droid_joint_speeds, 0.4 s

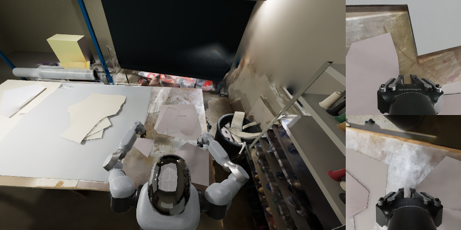R joints -23 50 -24 78 147 11 68, 585 -258 13, 29 8 -95, -92 -25 -30, 14. L joints 25 -56 7 -62 -138 -2 -72, 647 299 14, 29 -6 -96, 94 -18 29, 18. Camera -130 -2 1260, 66 1 -75, 6 -100 3

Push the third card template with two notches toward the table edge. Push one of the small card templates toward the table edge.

[-0.10, -0.08, 0.00, 0.22, 0.00, 0.12, 0.01, 0.85, 0.14, 0.15, 0.03, -0.28, -0.10, -0.13, -0.01, 0.82]
